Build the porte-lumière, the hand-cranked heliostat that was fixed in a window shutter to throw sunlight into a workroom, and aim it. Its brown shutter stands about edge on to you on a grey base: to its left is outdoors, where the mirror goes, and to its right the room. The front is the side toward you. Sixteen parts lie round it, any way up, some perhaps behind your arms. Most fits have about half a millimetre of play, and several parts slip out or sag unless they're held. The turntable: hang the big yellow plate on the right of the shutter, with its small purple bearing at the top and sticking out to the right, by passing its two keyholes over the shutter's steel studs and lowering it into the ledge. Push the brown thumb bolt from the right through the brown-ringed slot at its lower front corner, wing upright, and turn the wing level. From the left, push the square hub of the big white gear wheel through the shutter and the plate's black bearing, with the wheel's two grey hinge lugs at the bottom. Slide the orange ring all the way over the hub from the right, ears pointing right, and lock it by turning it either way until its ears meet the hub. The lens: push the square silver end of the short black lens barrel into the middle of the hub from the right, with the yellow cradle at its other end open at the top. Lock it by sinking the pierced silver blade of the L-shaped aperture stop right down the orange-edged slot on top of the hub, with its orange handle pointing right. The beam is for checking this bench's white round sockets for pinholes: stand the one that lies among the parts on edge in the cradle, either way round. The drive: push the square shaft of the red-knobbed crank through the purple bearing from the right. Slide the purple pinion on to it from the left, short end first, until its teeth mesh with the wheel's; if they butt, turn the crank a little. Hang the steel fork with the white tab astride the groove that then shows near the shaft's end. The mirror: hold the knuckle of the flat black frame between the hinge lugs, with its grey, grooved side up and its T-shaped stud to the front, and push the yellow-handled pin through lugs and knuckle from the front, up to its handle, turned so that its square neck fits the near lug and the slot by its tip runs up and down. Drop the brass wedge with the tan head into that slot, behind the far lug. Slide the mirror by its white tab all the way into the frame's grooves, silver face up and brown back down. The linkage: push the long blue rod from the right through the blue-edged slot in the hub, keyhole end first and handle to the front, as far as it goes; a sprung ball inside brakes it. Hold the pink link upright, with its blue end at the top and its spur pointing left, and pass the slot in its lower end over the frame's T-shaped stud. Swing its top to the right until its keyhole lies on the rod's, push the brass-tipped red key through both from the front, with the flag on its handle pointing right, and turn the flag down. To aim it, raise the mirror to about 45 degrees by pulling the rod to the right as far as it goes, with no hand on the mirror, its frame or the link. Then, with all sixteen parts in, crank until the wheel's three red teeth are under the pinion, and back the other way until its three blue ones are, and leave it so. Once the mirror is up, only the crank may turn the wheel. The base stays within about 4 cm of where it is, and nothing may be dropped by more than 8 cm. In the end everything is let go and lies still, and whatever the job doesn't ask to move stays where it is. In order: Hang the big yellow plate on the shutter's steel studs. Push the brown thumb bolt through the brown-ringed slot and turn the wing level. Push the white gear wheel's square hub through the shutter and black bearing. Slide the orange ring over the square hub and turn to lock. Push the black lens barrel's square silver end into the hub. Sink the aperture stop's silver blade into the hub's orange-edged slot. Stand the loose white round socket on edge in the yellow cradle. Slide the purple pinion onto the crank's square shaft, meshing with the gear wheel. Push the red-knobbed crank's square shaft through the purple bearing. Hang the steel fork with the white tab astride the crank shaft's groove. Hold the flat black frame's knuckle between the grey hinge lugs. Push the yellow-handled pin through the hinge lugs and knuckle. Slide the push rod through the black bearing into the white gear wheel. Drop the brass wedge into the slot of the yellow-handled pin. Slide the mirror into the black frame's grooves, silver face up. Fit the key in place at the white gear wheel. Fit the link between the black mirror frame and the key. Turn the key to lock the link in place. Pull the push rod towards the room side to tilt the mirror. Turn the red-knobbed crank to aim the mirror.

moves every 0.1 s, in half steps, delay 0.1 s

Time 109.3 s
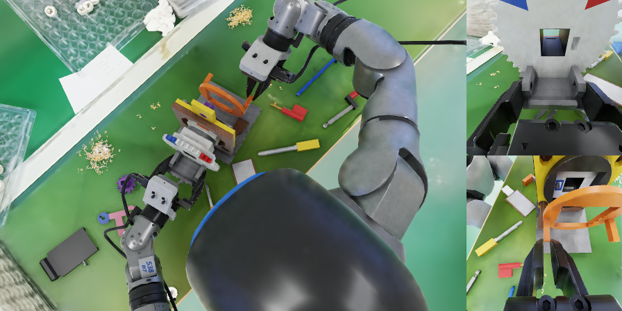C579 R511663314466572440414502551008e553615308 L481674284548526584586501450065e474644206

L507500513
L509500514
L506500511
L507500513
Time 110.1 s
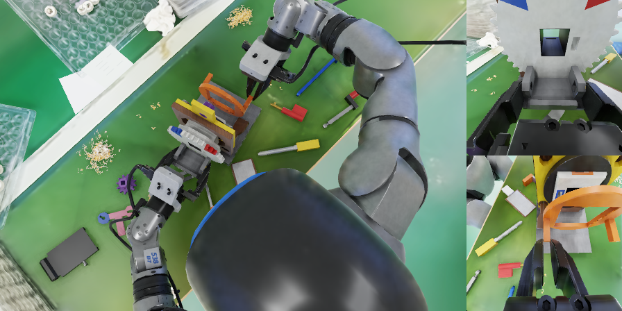C579 R511663314466572440414502551008e553615308 L484674288548526584587501450065e475645209

L509502514
L507500513
L509500514
L507502513
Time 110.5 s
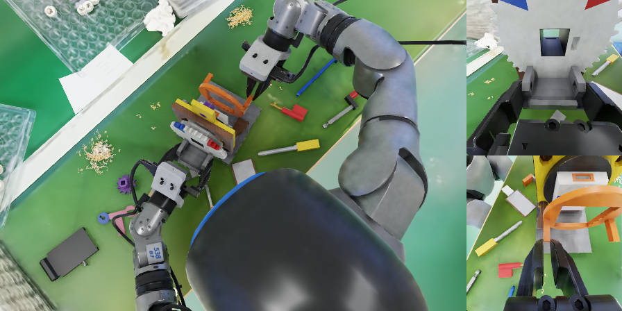C579 R511663314466572440414502551008e553615308 L485674290548527584586501450065e475645211

L507502513
L509502514
L507502513
L504502510
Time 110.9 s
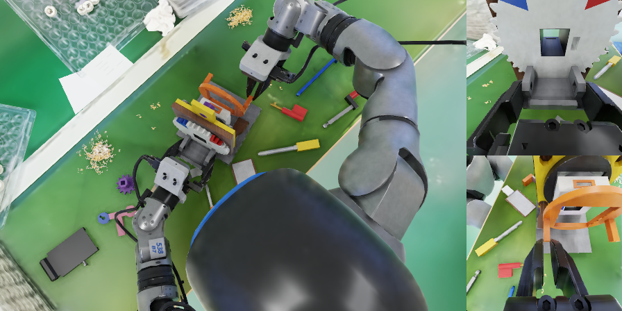C579 R511663314466572440414502551008e553615308 L486674292548527584586501450065e475645212

L501502504
L501502504
hold
hold
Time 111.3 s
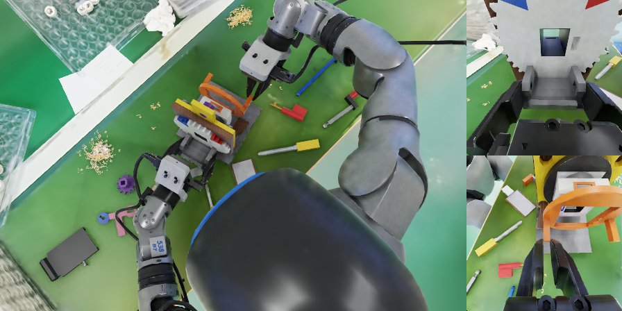C579 R511663314466572440414502551008e553615308 L486674293548527583586501450065e475646213

hold
L500500500
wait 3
R497500497
R497500494
R497502492
R500502489499498501493
R500504489
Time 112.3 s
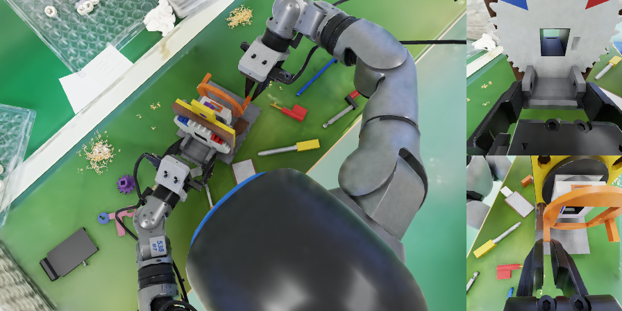C579 R510663313465572440414501551008e553614308 L486674293548527583586501450065e475646213

R500504489
R498504490e504486504
R500504489500500500493e506484503
R498502487
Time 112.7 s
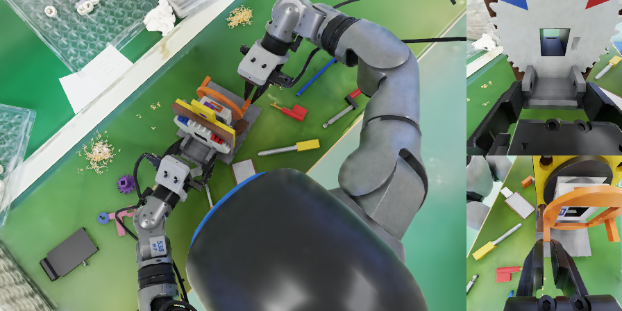C579 R509664312465572440414500551008e554614308 L486674293548527583586501450065e475646213

R497502486
R498502490
R500502492
R497502492
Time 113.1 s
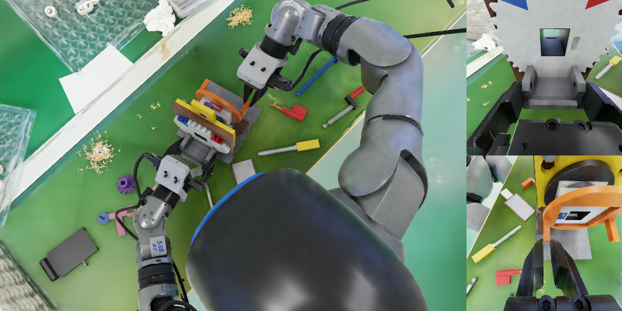C579 R509664310465572440414500550008e554612308 L486674293548527583586501450065e475646213

R497502492
R496502490
R494502489
R491502483
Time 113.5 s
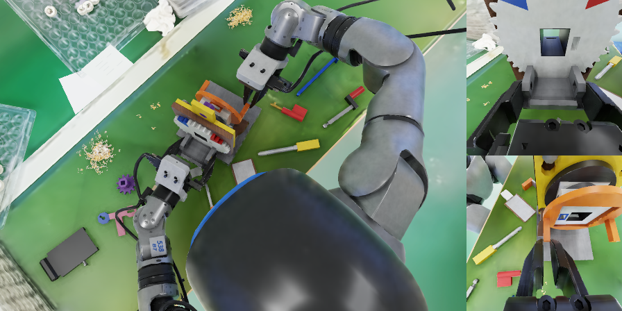C579 R509664310465572440414500551008e555612308 L486674293548527583586501450065e475646213

R491500483499498501493
R493500487
R493500487e496490504
R491500483e496488504
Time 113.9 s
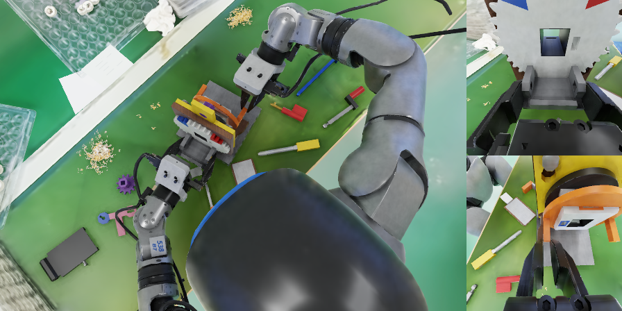C579 R508664308465571440414500551008e555612308 L486674293548527583586501450065e475646213

R491500483
R490502482
R491500483
R494500486
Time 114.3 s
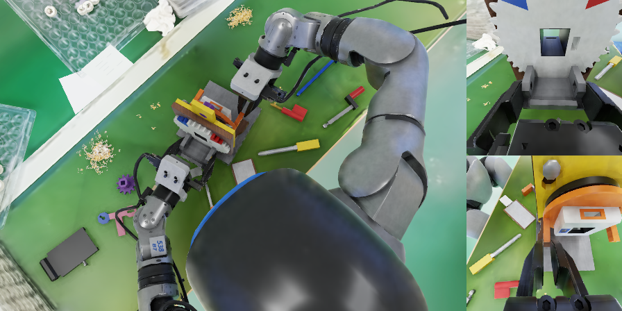C579 R506664305464571439414500551008e555610309 L486674293548527583586501450065e475646213

R497500492
R497500494
R497500494
R497500494
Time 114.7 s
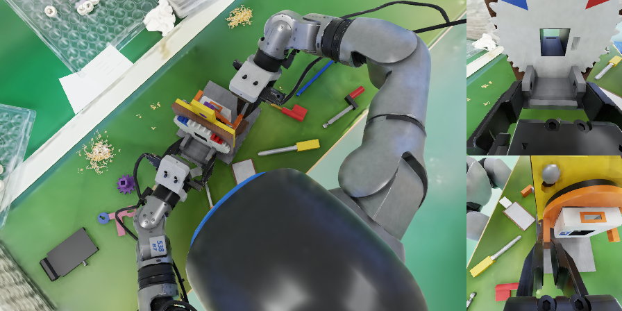C579 R506664305464571440414500552008e555610309 L486674293548527583586501450065e475646213

R497500494
R497500494
R499500496
R499500496
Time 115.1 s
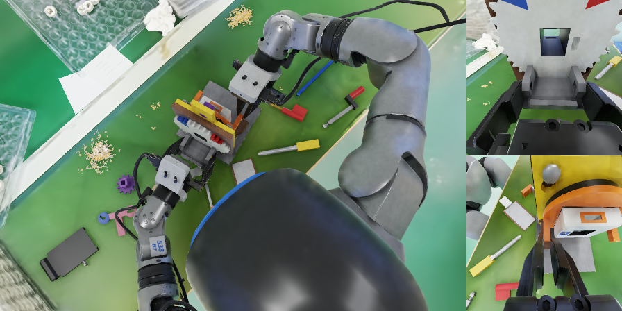C579 R506664305464572440414500551008e555610309 L486674293548527583586501450065e475646213

R497504494503498508493
R497506494507498515493
R496508496511500520493
R496508496511500520493
R496508496512498523493
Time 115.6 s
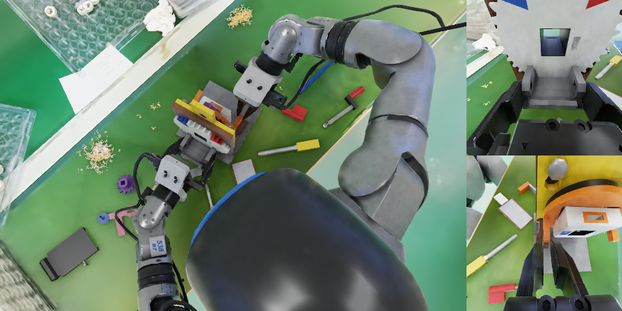C579 R506665305459572444414491551008e557610308 L486674293548527583586502450065e475645213

R493508496512498523493
R493508496512498523494
R493508496512498523494
R494508494512498523494
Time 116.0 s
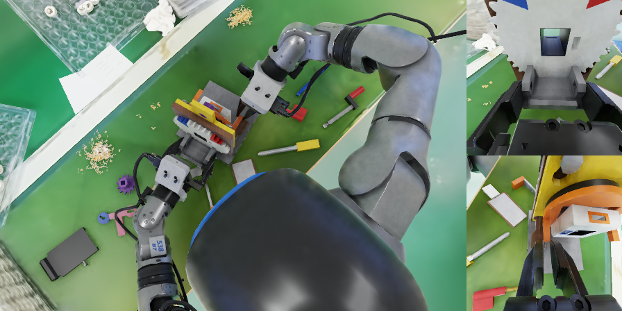C579 R505667305450571450416477550008e559611307 L486674293548527583586502450065e475645213

R493508496513498521494
R493508496510496521494
R494508497510496521494
R494508497512498523493
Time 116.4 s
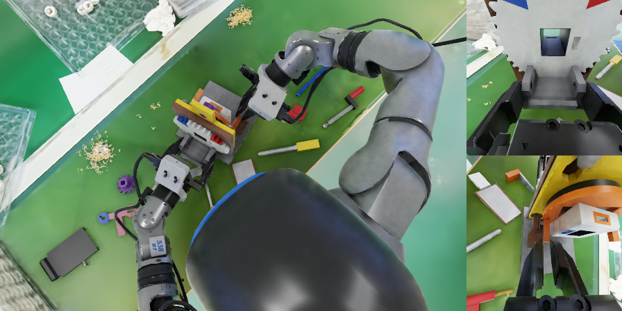C579 R504668305442568455420463547008e561612306 L486674293548527583586502450065e475645213

R493508496512498523494
R493508496512498523494
R494508497510498521494
R493506496510498521494
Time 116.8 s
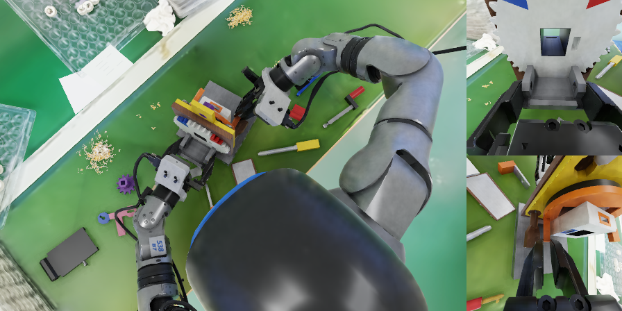C579 R504670306434563460425449543008e562614305 L486674293548527583586502450065e475645213

R493506496510498521494
R493508496510498521494
R493508496510498521494
R496504496506498514494
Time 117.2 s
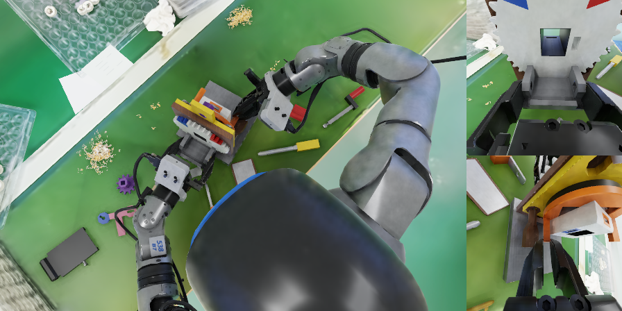C579 R503671306426557464432438539008e562617304 L486674293548527583587502450065e475645213

R500500500500500500494
R500500500500500500493
hold
hold
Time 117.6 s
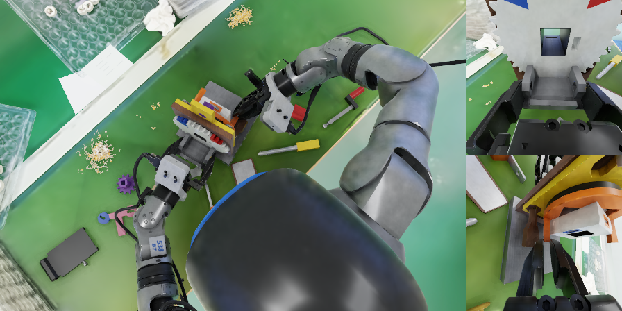C579 R503671306425556465434435537008e562618303 L486674293548527584587502450065e475645213

hold
R503500500499502501514 L500500497500500500514
R504500501499502499510 L496500496497500500508
R504498501499502499506 L497500497497500500506
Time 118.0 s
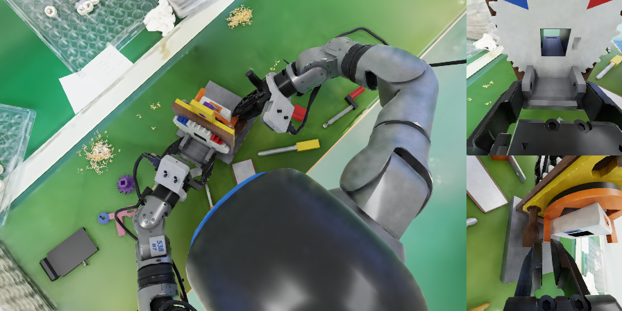C579 R502671306425555464434434536014e562618303 L486674293548527584586502450070e475645213

R507500507 L494506494
R519492515 L484500479
R533484521 L476494465
R531472522503502500500 L468490458
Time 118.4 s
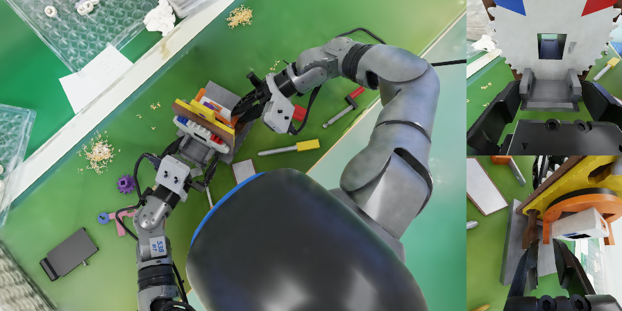C579 R503670306425556463434435536017e563617303 L486673291549527583586501449073e475645212

R521464521503500503500 L467488459
R503446520507494507500 L466486458
R489430514513490510500 L466484455
R480418509516486513500 L457484447496502510500
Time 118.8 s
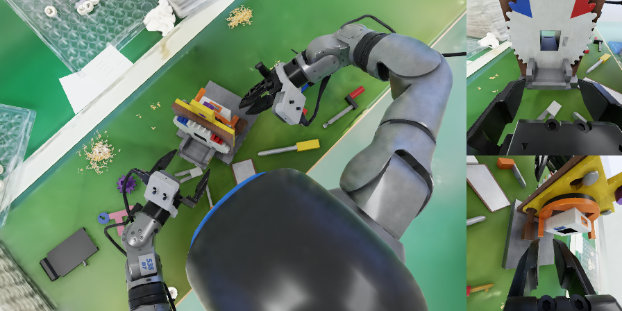C579 R506663308426555462434432532017e565613304 L482671284549527583586500449073e473643205

R479418502516486513500 L450484440492504517500
R483436503513490510500 L457486449492504517500
R487440499511490508528 L461488445490504518500
R486438494514488508528 L458488437486506520500
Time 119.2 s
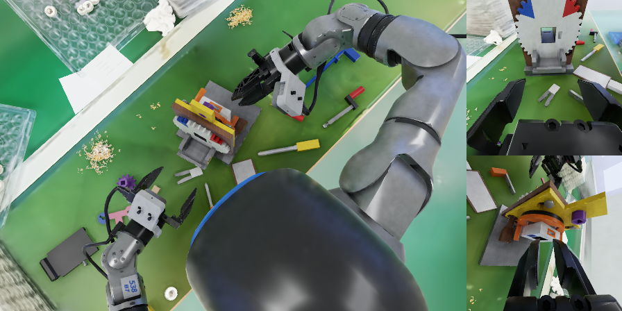C579 R503650307426554459436426519023e566606305 L476669275549534580584504446073e470638198

R484430493517486511516 L453488425485508524500
R489452497511492508500 L466488452490504516500
R490454493511492508500 L468490449489504517466
R487446487513488510500 L468492435485506521466
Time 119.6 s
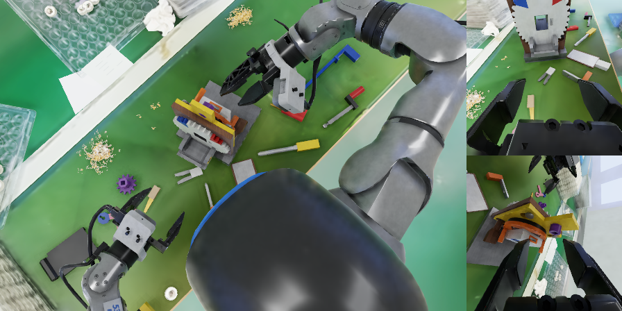C579 R500641305428553456438422507045e566601306 L471667264549545574581508442066e467630190

R486436483517484511500 L464494420480508526479
R486440480519482513500 L465492421482508524500
R488446477519482513500 L464494423479508524500
R488450477517482511500 L465496424479508524500
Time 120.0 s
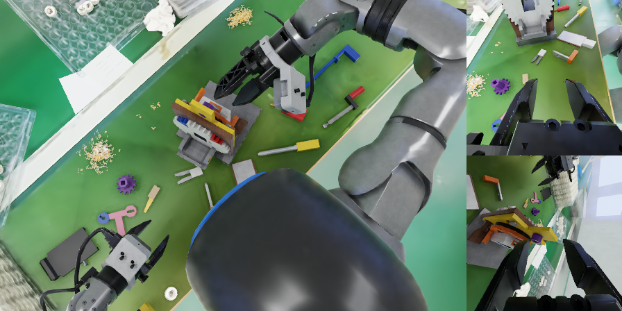C579 R498632301430553452443418493045e566597306 L468667250547559565576509436039e467621184

R490456479517482511500 L465500424479506524500e507448476
R489460480516482513500 L464502423478506523500e510452479
R490464482517482514500 L460504421476506527500
R489470483519482513500 L454508421473506527500
